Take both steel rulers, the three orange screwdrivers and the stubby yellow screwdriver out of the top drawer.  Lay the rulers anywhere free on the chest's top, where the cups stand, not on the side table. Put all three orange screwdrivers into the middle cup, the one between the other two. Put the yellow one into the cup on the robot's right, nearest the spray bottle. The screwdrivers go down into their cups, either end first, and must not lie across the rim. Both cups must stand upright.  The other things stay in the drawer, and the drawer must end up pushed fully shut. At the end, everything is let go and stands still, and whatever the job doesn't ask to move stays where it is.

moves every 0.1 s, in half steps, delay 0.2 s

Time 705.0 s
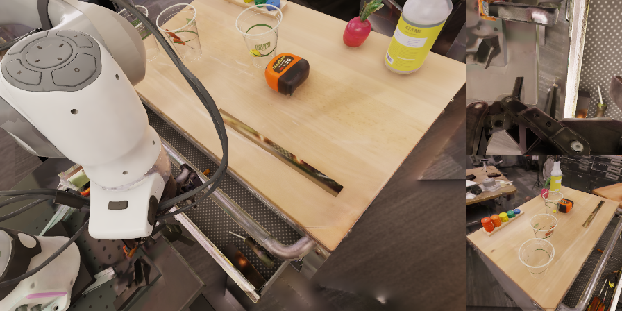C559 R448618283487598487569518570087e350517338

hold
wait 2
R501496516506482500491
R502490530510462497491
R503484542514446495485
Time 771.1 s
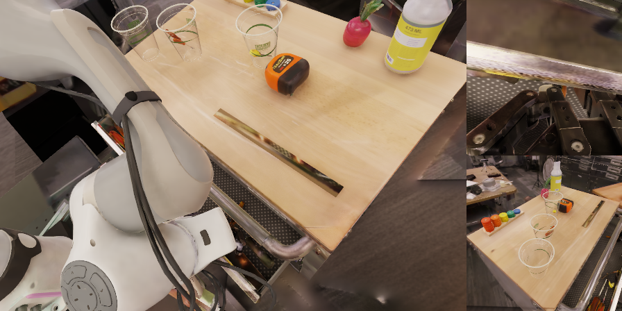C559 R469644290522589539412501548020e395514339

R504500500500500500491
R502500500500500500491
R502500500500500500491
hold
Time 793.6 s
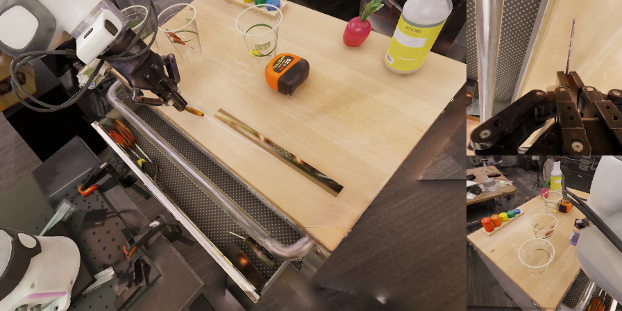C559 R450610345542587475550501587009e312535315

hold
hold
hold
hold
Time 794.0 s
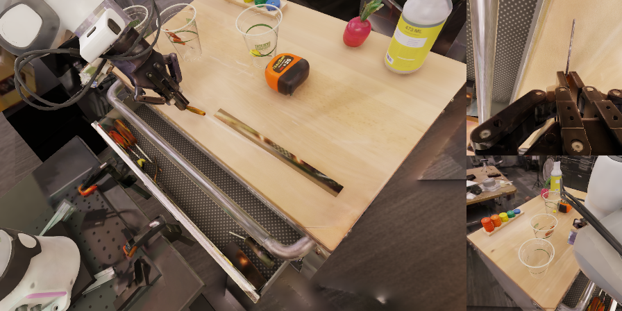C559 R450610345541588475550501587009e313534316

hold
hold
hold
hold
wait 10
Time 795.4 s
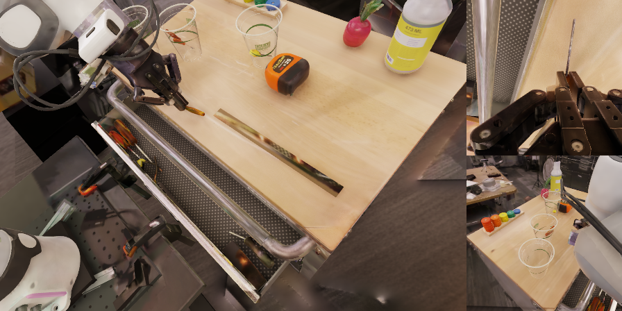C559 R450610345541588475550501587009e313534316

hold
R500506504500504500491
R500512506500508500491
R499518508500512500491
R499522512500514500491
R501520512500512502514e517494519
R503514512500508502514e517488519
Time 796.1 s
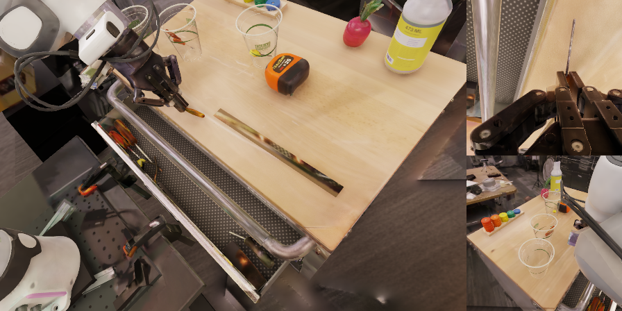C559 R450611345541587474552500585009e313534316

R507510510505506512518
R509508509511504521509
R507508510520504535500
R505508514529502548500
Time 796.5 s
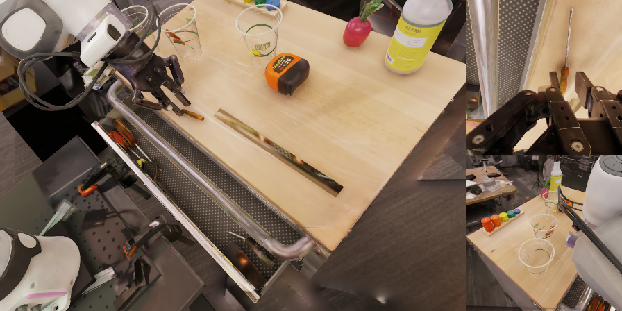C559 R450612344541587473555500583027e315533318

R501506516538500558500
R497504520542500561500
R495502522544498561500
R492500527544498561500
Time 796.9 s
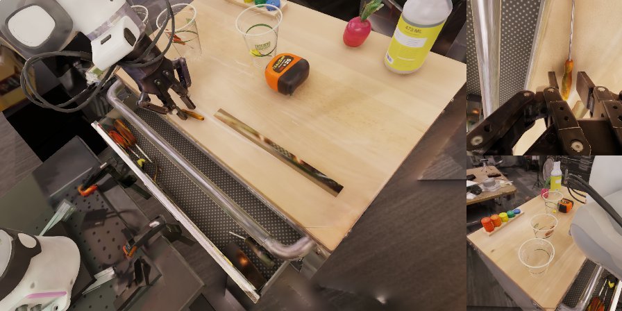C559 R452613342528594479556502583027e321526322

R492498533546498559500
R494494534546498559500
R498490536548498557500
R500484536548498555500
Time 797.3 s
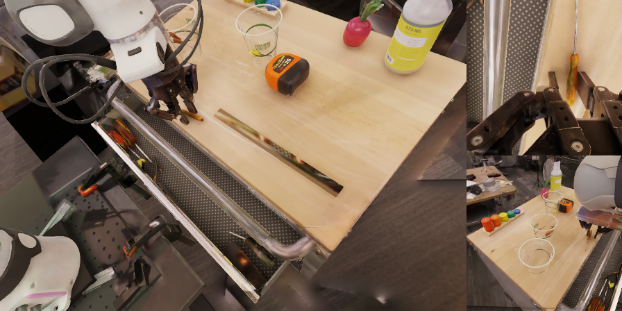C559 R452615341503600493556504583027e336512328

R504482536548500555500
R504482536548500553500
R506482536548498553500
R508480534545498551500
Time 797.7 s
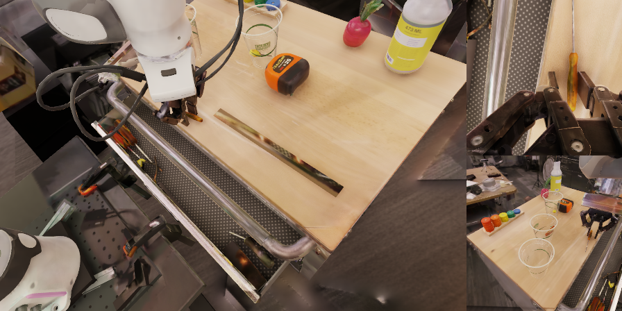C559 R451615341479597509556505582027e355502331

R508480532543496549500
R508480532541496547500
R508480530541496545500
R508480526539496546500
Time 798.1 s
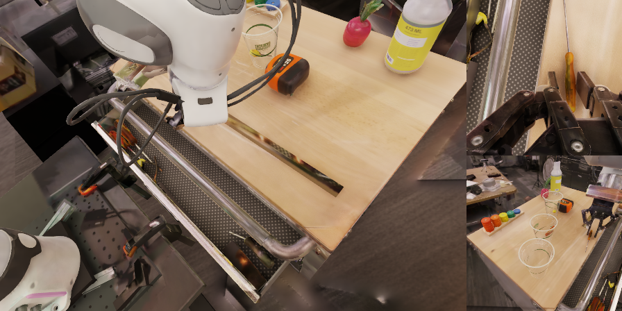C559 R451614341457586526557504582026e376497331

R509482521539496546500
R511482517539496546500
R513482515530496532500
R517484511521496517500
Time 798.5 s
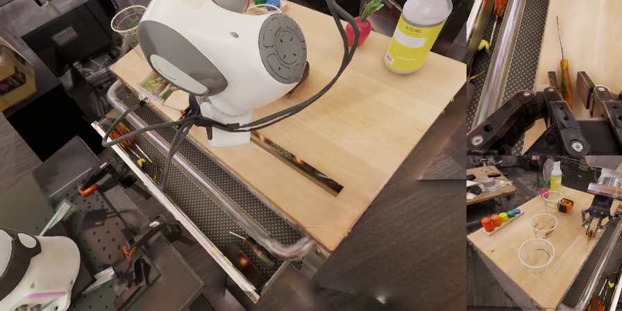C559 R451614343439569539557504582026e394497329

R517484509512494505500
R513486511508494501500
R513486511506494500500
R512486507506494500500
